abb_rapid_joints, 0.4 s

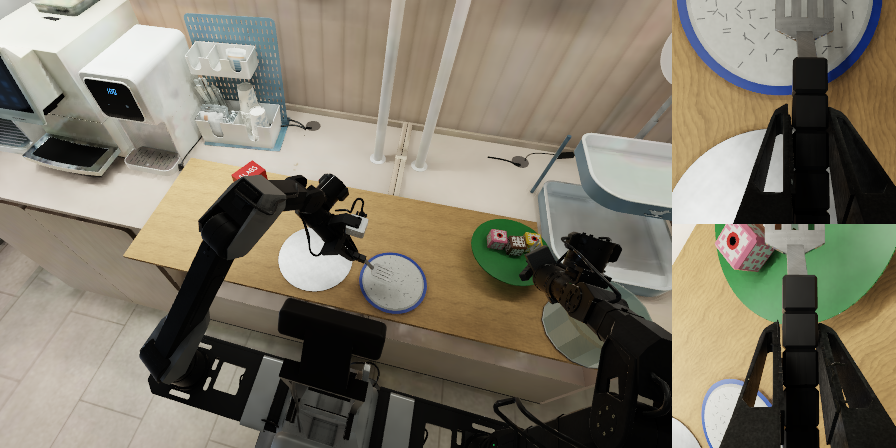R joints -6 97 -51 4 4 43, 375 -363 222, 69 1 -73, -55 -65 -53, 16. L joints -28 135 -94 34 -38 60, 346 34 145, -6 -61 -79, -100 9 0, 16. Camera -95 -41 904, 56 15 -82, 26 -97 0
T_ROB_R: MoveAbsJ [-5.9,97.0,-51.1,3.8,4.3,43.1], vmax, fine, tool0;
T_ROB_R: g_MoveTo 16.0;
T_ROB_L: MoveAbsJ [-28.3,135.0,-93.9,33.5,-37.7,60.3], vmax, fine, tool0;
T_ROB_L: g_MoveTo 15.9;

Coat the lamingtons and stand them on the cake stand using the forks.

T_ROB_R: MoveAbsJ [4.3,100.0,-58.4,3.1,-9.5,78.5], vmax, fine, tool0;
T_ROB_R: g_MoveTo 0.0;
T_ROB_L: g_MoveTo 0.0;
